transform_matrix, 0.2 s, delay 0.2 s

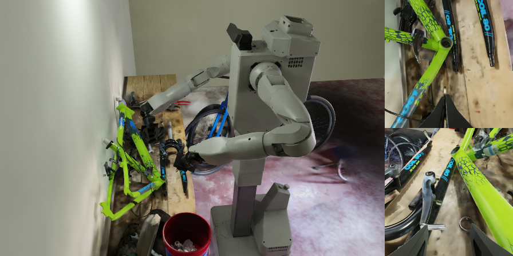R 582 -82 127, -19 89 -41, 97 23 6, 45. L 456 340 255, 34 -53 -78, -88 13 -47, 2. Camera 534 1576 1332, -9 -82 -56, -99 11 0
right matrix: -0.154 0.970 -0.187 0.582 0.387 0.233 0.892 -0.082 0.909 0.065 -0.411 0.127; gripper: 0.045
left matrix: -0.345 -0.876 0.338 0.456 -0.841 0.128 -0.526 0.340 0.418 -0.466 -0.780 0.255; gripper: 0.002

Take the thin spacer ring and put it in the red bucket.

right matrix: -0.131 0.990 -0.044 0.597 0.428 0.096 0.898 -0.071 0.894 0.099 -0.437 0.067
left matrix: -0.098 -0.972 0.215 0.456 -0.912 0.001 -0.411 0.397 0.399 -0.237 -0.886 0.264; gripper: 0.000
